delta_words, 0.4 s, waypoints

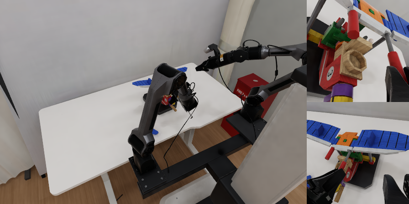R 245 547 857, -68 60 42, 63 19 75, 16. L 120 657 811, -19 36 91, 67 -63 39, 11. Camera 840, 0 68 73, 100 0 0

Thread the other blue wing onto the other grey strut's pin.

R close 1 L right 3 down 9 tipaway 5 cw 2 tipright 12 close 11
